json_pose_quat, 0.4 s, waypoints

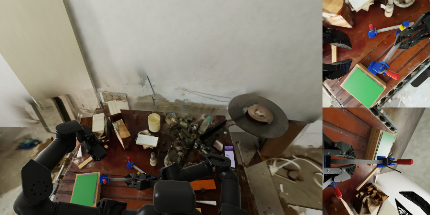R 262 265 162, 18 88 -44, 90 4 44, 12. L 335 413 289, -1 -5 -100, -74 67 -3, 27. Camera -92 34 1226, 68 4 -74, 7 -100 1
{"right": {"position": [0.262, 0.265, 0.162], "rotation": [0.219, -0.498, -0.688, -0.481], "gripper": 0.012}, "left": {"position": [0.335, 0.413, 0.289], "rotation": [0.014, 0.404, -0.915, 0.024], "gripper": 0.027}}

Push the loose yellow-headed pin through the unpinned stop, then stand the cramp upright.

{"right": {"position": [0.257, 0.270, 0.127], "rotation": [0.249, -0.649, -0.579, -0.426], "gripper": 0.000}, "left": {"position": [0.335, 0.413, 0.290], "rotation": [0.013, 0.407, -0.913, 0.018], "gripper": 0.028}}
